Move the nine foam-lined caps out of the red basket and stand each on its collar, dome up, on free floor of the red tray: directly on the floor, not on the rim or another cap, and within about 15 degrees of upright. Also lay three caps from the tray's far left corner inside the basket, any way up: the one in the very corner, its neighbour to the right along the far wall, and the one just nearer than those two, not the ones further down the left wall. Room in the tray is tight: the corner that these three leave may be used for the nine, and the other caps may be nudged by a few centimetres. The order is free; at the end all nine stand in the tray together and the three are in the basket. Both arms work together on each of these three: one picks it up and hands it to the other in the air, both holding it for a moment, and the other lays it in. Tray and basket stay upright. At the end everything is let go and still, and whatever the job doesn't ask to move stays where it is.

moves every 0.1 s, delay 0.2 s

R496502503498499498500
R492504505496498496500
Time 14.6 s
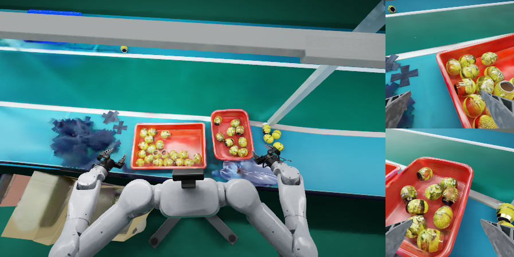C570 R593782321469558575592501538082e595712205 L391780316527558577594502466083e392697205

R475510516489491490483
R462517525482486485483
R447518534478479484490
R442520537476476483500
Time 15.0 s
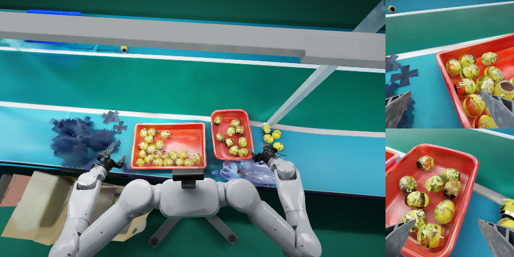C570 R586787325472574562589496546067e602711218 L391780316527558577594502466083e392697205

R439520541476473485500
R439521541475472487500
R441522540474472489500
R440523541473471491500
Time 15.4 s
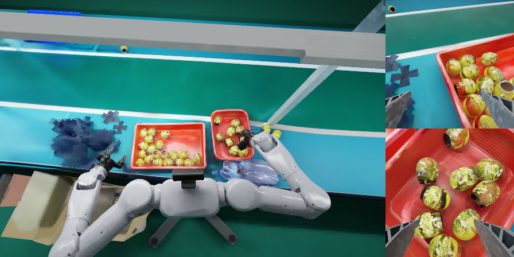C570 R566797338475594522570502572066e611708259 L391780316527558577594502466083e392697205

R447521537476475493500
R453519532479478494500e422493599
R471512520489486497500e446496556
R489506510497494498500
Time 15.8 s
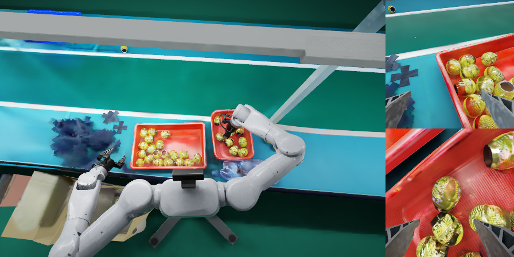C570 R546804351481596481544526586066e598703300 L391780316527558577594502466083e392697205

R498502503
R498501501
hold
hold
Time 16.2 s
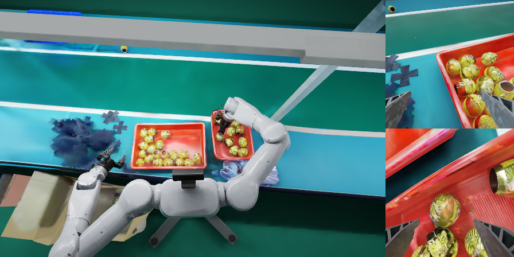C570 R544805353484596478540527587066e587703311 L391780316527558577594502466083e392697205

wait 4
R500504498501503499500 L502500500
R501509496502506498500 L503500501500501501500
R500518490502508499500 L513500504500506505500
R500524487502510499500 L522500506500510508500
R499528486501507499500 L539499512501517513500
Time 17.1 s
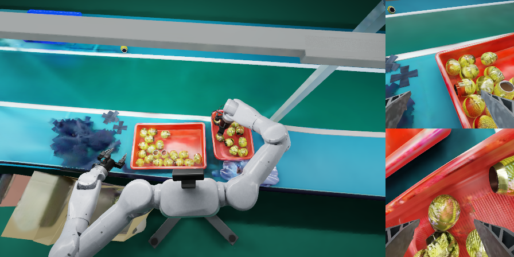C570 R543809353485597482547523585066e588705310 L392781316527559576593505463083e391697206

R497529489500503500500e496509503 L549499515502522517500
R497523492e492504507 L563497518503527518500
R500516496 L568498519504530519500
R499508499500500500460 L572497520505533518500
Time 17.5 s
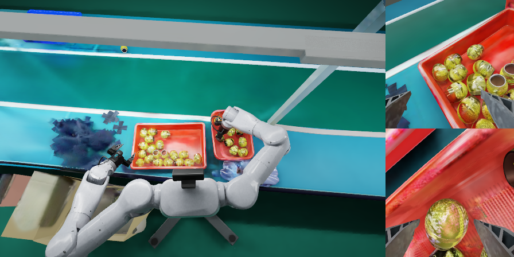C570 R542820348484597484553522582066e590709309 L410781322533565568574527439083e387697213

R499505499500500500460 L572497520506533517500
R500502500500500500471 L572497521508534516500
R500501500500500499471 L573497520508535515500
R500490500500500500471e499487502 L573497520509535513500
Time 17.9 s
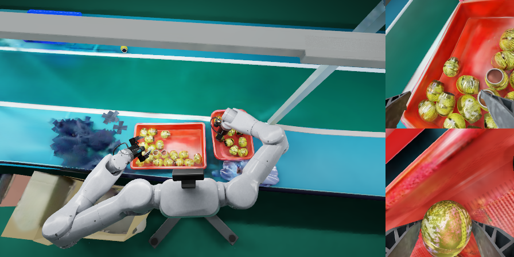C570 R542822348484597484553522582055e588709310 L437780330543570556530547417083e378701232

R500478500e502479499 L573496520511535512500
R500461502504490508490 L570498521512535511500
R498452502506483515490 L571497521513535509500
R489449504510478521490 L570497521514535507487
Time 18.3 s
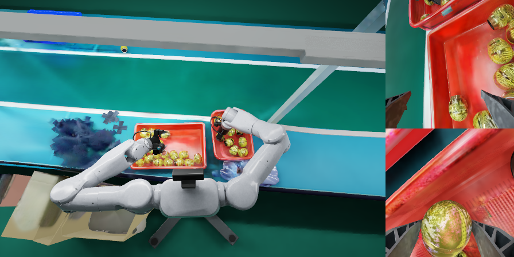C570 R541814348480597484546524585055e590704308 L465780337554573542478560423083e376708261

R475448507514474525490 L569497520515534506487
R465457506516473526490 L562498519514530505493
R459465507518474526490 L557498517513528504500
R457482505520476525490 L542499513510521503500
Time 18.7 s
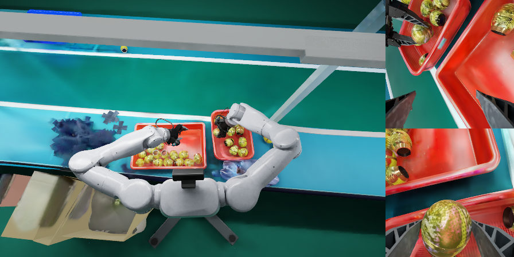C570 R531795350453587488504515599055e596698303 L492779345564571528442569456071e385713287

R458495504520478523490 L531499510508514501500
R471502500513485515490 L517500506505508500500
R481502500508492508490 L508500503502504500500
R491501501504497504490 L502500502
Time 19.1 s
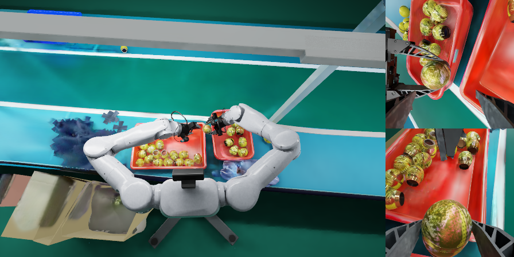C570 R515790352431572491473485595055e596701303 L505779349568570521433572479071e393714300

R497501500
hold
hold
hold
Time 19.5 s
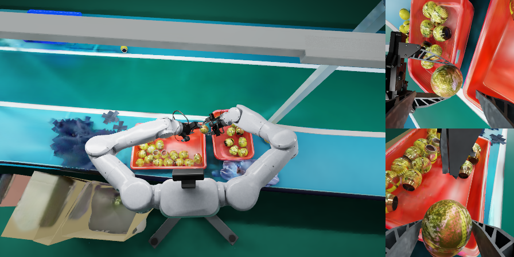C570 R513790352428569492471481594055e595703304 L506779349569570521433572480071e395714302

hold
L506506502498501502500
L511511504497501503500
L518518505497501504500
L521523506496501504500
L520523504497501502500
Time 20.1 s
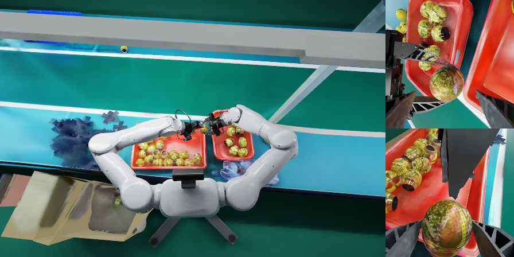C570 R513790352428569492471481594055e595703304 L509783351566573518430569479071e399715305

L516519503
L509512500499500500460
L504506499500500500460
L501502500500500500469
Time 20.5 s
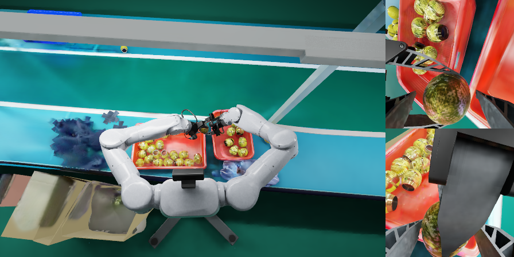C570 R513790352428569492471481594055e595703304 L516790353565575516429567478057e406717310

L501501499500500500470
R501499499499500500514 L500501499500500500470
R502499500499500500513 L499501498500500500470
R512499503500500500511 L494501497
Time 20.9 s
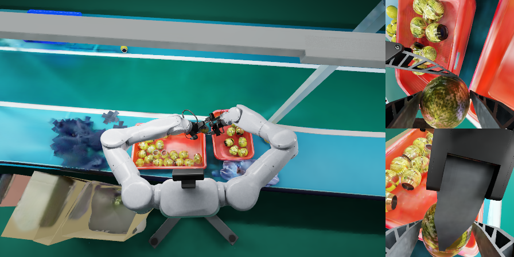C570 R513790352429570492472481594056e595703303 L516790353565574516429567478056e406718310

R523499508 L489501496
R541504507504497493500 L481508499499504509490
R553508504507493487500 L477515501499507518490
R561512495511485477500 L480518509499510524490
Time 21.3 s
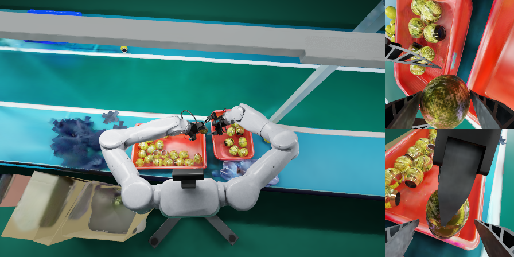C570 R521791353431572491467481593067e597702302 L511792351561578513425563480056e408716311

R567517488515479469500 L483521510498513528490
R564516484513475468500 L488518512498512525490
R563516482509474467500 L491516510498511521490
R562517482505473467500 L495510506499506512490
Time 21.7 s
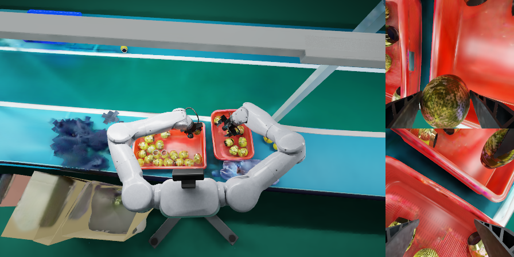C570 R548798348468594491435485575067e599697298 L503800354531595503405531493056e417712317

R560517481501472467500 L500503503500502503490
R548514484499477473500
R535511487497483480500
R519506493498491489500
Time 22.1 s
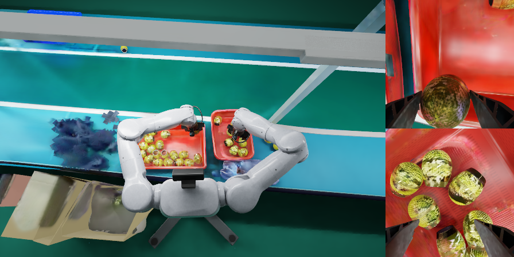C570 R572805342517598492412518545067e598693299 L502803356521598501402521498056e425711320

R506503497499497496500e500504501
Re503504498
hold
hold
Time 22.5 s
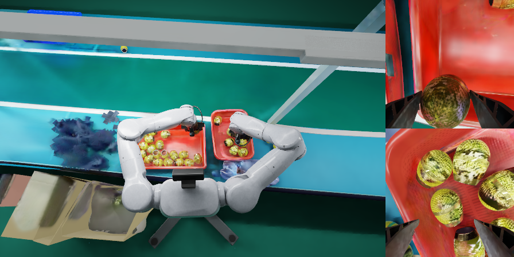C570 R577806340527596492411528537067e596693301 L502803356521598501402521498056e425711320

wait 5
R501504499499497501500 L500504500499500501490
R502509499499495501500 L500509499
R504518497498493501500 L500520497497500501490
R506524495497490501500 L501528496496500501490
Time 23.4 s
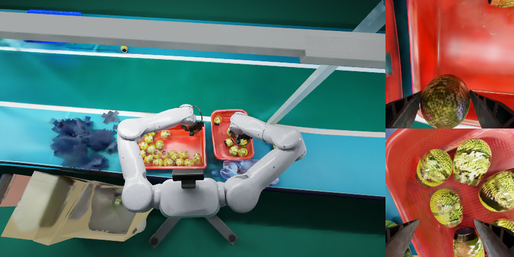C570 R577808340526596493410527534067e596695301 L502804356520598500402520497056e426712320

R507527494497493500500 L500531497497500501490
R507528495498497500500 L502531496
R505522496 L501525496
R504517496 L502519496
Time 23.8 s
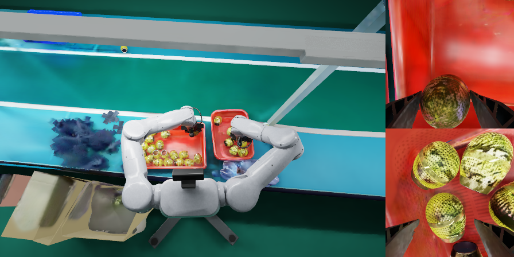C570 R580818339526596493407527525067e596698303 L501815356520598497402520496056e429717320

R501509498500500499460 L502510498499500501514
R500505499500500499460 L502506497499500501511
R499502500500500500470 L502502498500501500509
R499501500499500500470 L501502498
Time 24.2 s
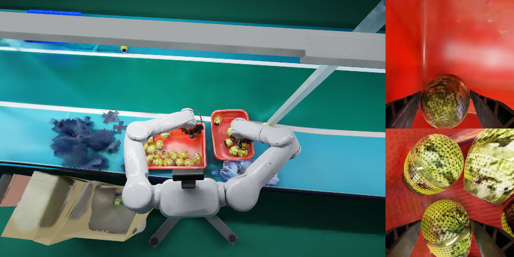C570 R581822338527596493407528524055e595701304 L501820356519598497402519496065e431720320

R499489500500500501470 L501493497
R498478500 L501485497
R487463502503506505490 L503468497501500497500
R476454504505512510490 L504455497503500494500
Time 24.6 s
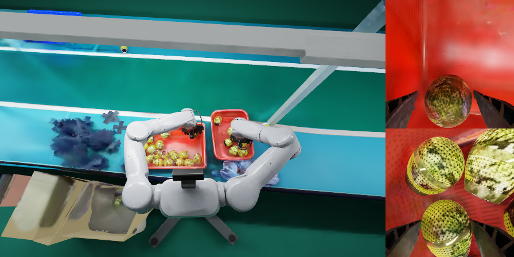C570 R581818338527596492407528524055e596699302 L501818355519598496402519497065e429718320

R459449510508522517490 L503449494505501489500
R446448512509529523490 L503449491507501486500
R440456512506532526490 L502449489507501485500
R438465511503533527490 L504448488507502485500
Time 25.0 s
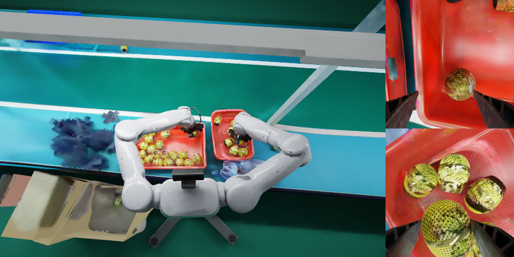C570 R565800340503600495415505553055e602694293 L503799353532595503405532499065e418710317

R439481511500533527490 L503456490508501485505
R439492509497532527490 L504464489508501485505
R440500506492530528490 L503480487507501485500
R439502505489528529490 L503491488508501485500
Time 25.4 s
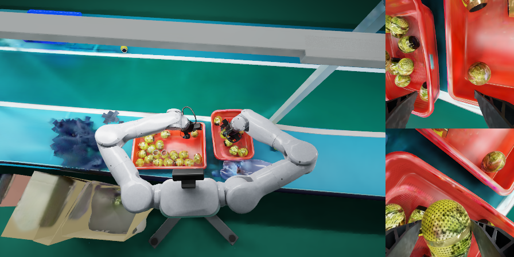C570 R539790344463593505455477586055e606696288 L504782349552585512414552505069e404707309

R447503505487524525490 L501500486506501487500
R453504503487519522490 L501502486504501488500
R470503501492511514490 L501502491502500493500
R485504498495505507490 L500503494501500497500
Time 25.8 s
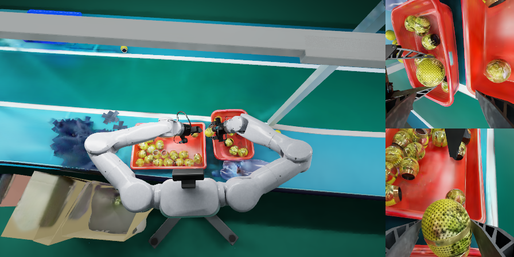C570 R517789348433573511498483599055e605701291 L506778346568571519427567513070e395709302

R493501500498502503490 L501501496
R497500500 L500502497
R498499500 L501501497
R498499500 L501500498
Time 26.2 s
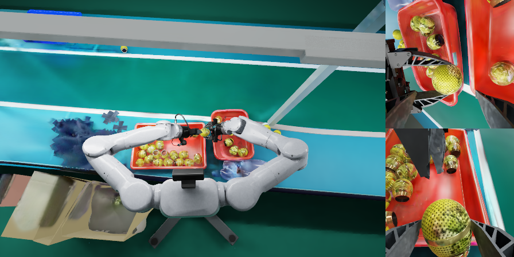C570 R513790347429570511503488599055e604704293 L505779345570569520428568514070e393711300

R498499500 L501500498
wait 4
L505506502499500499500
L510512504499501498500
L517520507500502498500
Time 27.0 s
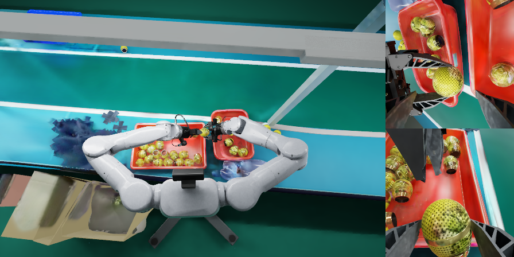C570 R513790347429569511503488599055e604704293 L506780344570568520429569514070e394712301

L521525508
L520523506
L517518504
L510510502499501499460
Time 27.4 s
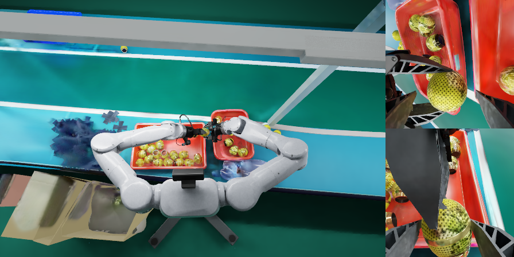C570 R513790347429569511503488599055e604704293 L514788347572567519430570515070e399716305

L505505501499501499460
L501502502500500500469
L501500501500500500472
R501499500500500500514 L500500501500499500472
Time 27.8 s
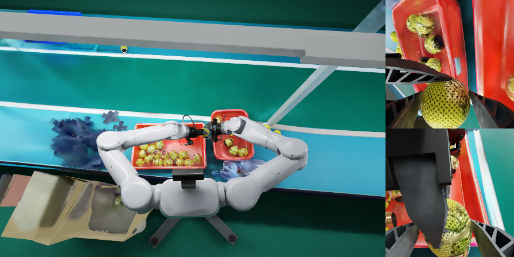C570 R513790347429570511503488599055e604704293 L516790348572567517431571515054e402718307

R502499500500500500512 L500500501500499500472
R513499500500500500510 L494500501
R525500500 L488500500
R537504504502497495500 L474506504491495508490
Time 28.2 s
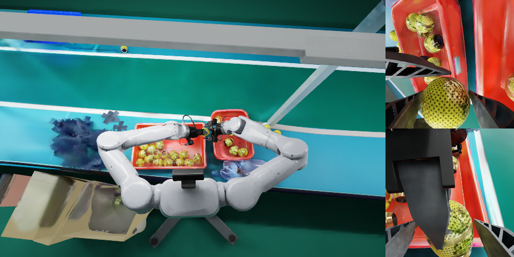C570 R514789347428569510502488599066e604704292 L516790348572567518431571514054e402717307

R542506506505493491500 L464510508482491515490
R541510513508484482500 L459511517477485523490
R540514517510476474500 L458514520473481529490
R535513521510470472500 L462513520475479531490
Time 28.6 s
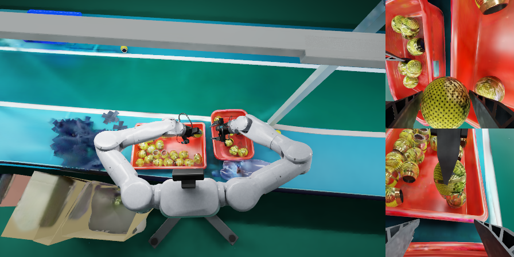C570 R529793347438578505486483598066e604702291 L501796349554584507417555488054e405714309

R534514520507467473500 L463515520478477533490
R534516520503464473500 L474512514485484525490
R534516519500463474500 L484507511492490516490
R533516519496464476500 L491504506496494507490
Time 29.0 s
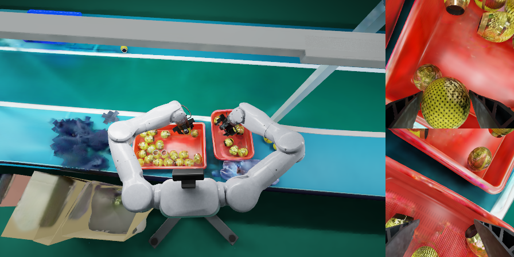C570 R544799355473596492437489577066e594697303 L487802354516598486413507452054e418710317

R533517518492465477500 L498501503
R525514515493473482500
R517510510494481488500
R510505505497491494500
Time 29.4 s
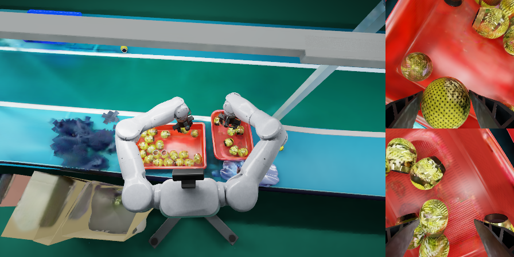C570 R556804361510598480409517538066e580698315 L485803356511598484415500448054e424710320

R504503503499498497500
R503501501 Le502494501
R503501500 Le502495501
R503500500 L499499502
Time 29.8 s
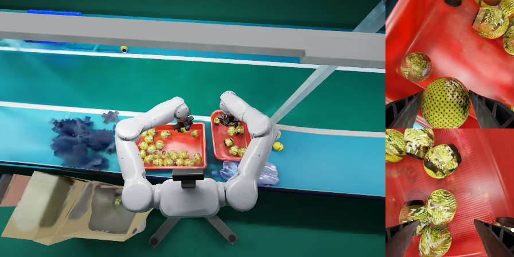C570 R558806362516596478407523529066e574700319 L485803355511598483415500447054e424710320

R503500500
R502500501
hold
hold
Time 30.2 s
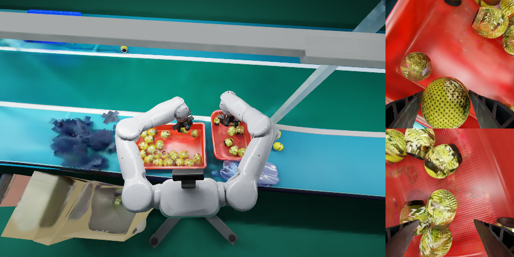C570 R559806362517596478407523529066e574700319 L485803356510598483415500448054e424709320

hold
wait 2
R502504498501504499500 L500505500500498500490
R504509496502508498500 L500510500500496500490
R507518492502512498500 L500521499499494500490
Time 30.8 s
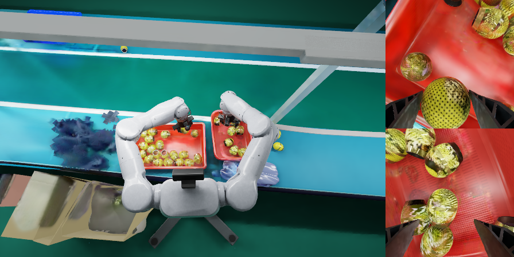C570 R559806363517596479408523532066e574701319 L485803356511598484416501447054e424710320

R509524490502514497500 L501528498499493499490
R509528490501510498500 L500532497499495500490
R507529491500505499500 L499532497
R506523493 L499525498
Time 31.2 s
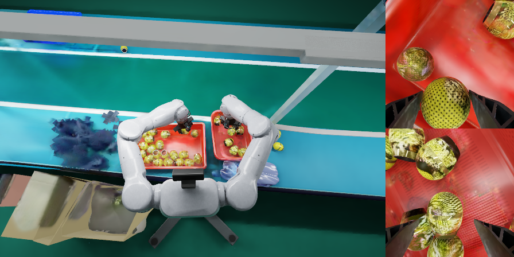C570 R562814360517596479415525547066e575704319 L485813356513598485420501440054e425714320

R504517495 L499519498
R501509498500500500460 L500511499499500500514
R501504499500500500460 L500506498499500500511
R500501501500500500471 L500502499500500500509
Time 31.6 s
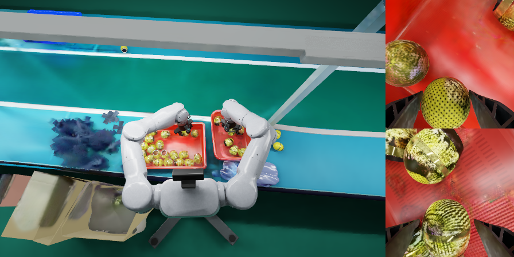C570 R564822357517596478416526548055e575708319 L485820356513598484420500439055e428719320

R500501501500500500471
R498489500501500501471 L500493498
R497478499 L500485498500500499500
R482462497505510508490 L507468496505506492500
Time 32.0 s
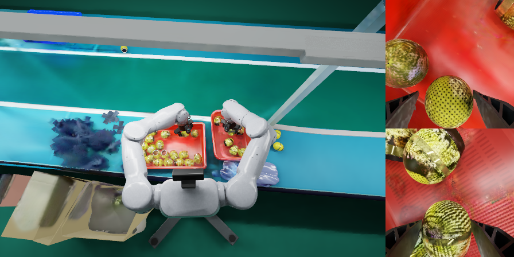C570 R563821357517596478416526548054e577706317 L485820356512598484420500440064e426718319

R465453494509518516490 L513456492510512485500
R451447490510525524490 L520449486516517479506
R442446487509531530490 L523448483519519476506
R439455486506532532490 L524447479521520477500
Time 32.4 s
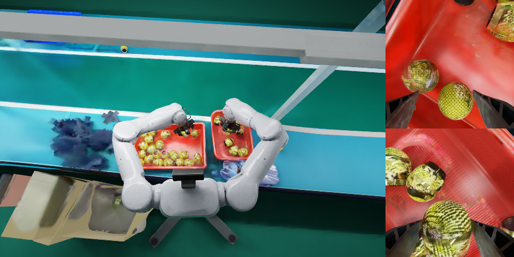C570 R550804354493599485426505568054e587699309 L491805353529595494414524454066e415711315

R439465484503531533490 L523448480524519478500
R442482483498528533490 L523455480524518479500
R444494482495525533490 L522463480524516480500
R464501485495517522490 L514479485517510487500
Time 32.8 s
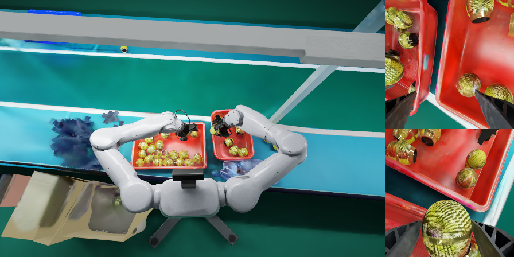C570 R524790349445584504469475592054e601699295 L501785346559580512420560494069e399707306

R480502488496509513490 L507493488509505493500
R491500496499504506490 L503499495503502497500
R497501498 L500501497
hold
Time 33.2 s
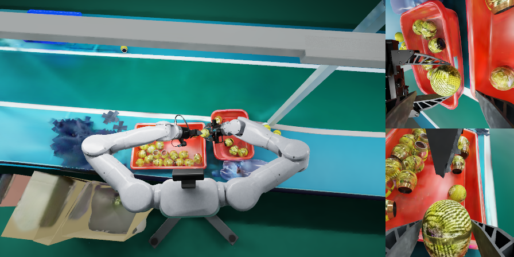C570 R513790345429570511490476596054e605704291 L506779342571568518429570513069e393708300

hold
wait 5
L505506502500502497500
L510512505499504495500
L517522506498505494500
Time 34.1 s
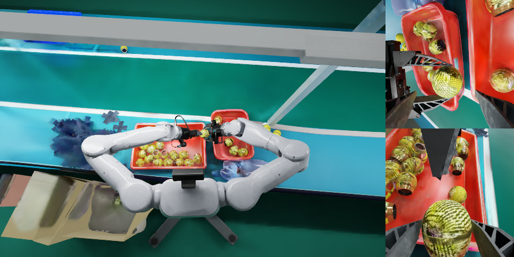C570 R513790345429570511491475596054e605704291 L506779342573567517431571514069e394710301

L523525507499505494500
L521523503499503497500
L519518501
L513510500500501500460
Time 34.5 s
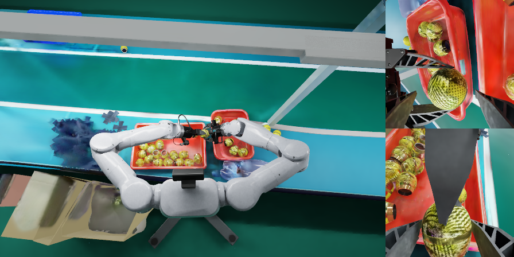C570 R513790345429570511491475596054e605704291 L514787345578561512438576516069e399714305

L506504499500501500460
L502501499500500500470
L502501499500500500472
R501499500500500500514 L501501499500500500472
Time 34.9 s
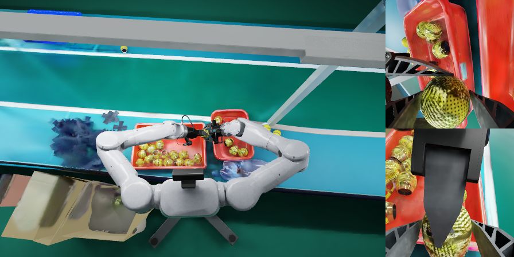C570 R513790345429570511491475596054e605704291 L516790345578561512438577516054e402717307

R503499500500500500513 L500500499500501500472
R513498501500500500511 L494501499
R524498502 L489501499
R537502507503497495500 L482505496493495507490
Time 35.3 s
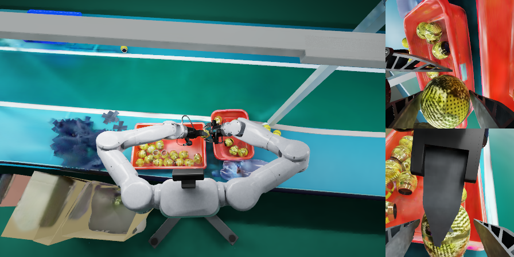C570 R514790344429570510490475596066e606704289 L516790345579561511438577517054e401716307

R544504509506494491500 L481507491485491512490
R548508514512487481500 L485509485478485520490
R550512516517480472500 L488512483473480526490
R548512518516473469500 L495510479474478528490
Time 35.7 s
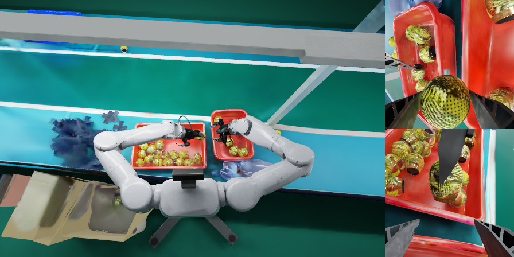C570 R531792347439579509474469592066e607702287 L507796342564577507424564489054e403714308

R547513517514470468500 L494512483476476530490
R547513518510469467500 L495511484481477528490
R547514516506468467500 L496511487485477527490
R546514517503467467500 L499506491492487516490
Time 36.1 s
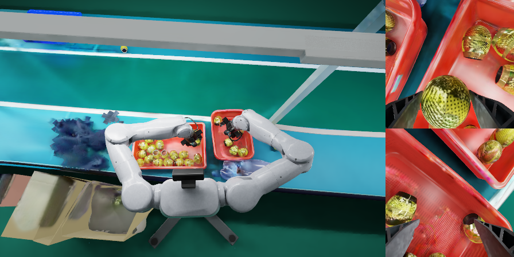C570 R552798353478597510427477564066e604698292 L503801333526596491419517444054e416711316

R546514515499467467500 L502502497498496506490
R536511512497474473500
R527510509496481480500
R514506505497490489500
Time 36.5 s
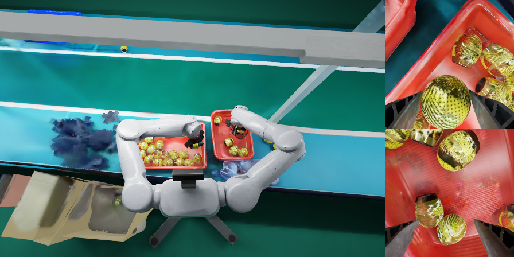C570 R570803359517598510404515525066e596695301 L502803331513598486425501434054e425711320

R505503501499496496500
R502501500
hold
hold
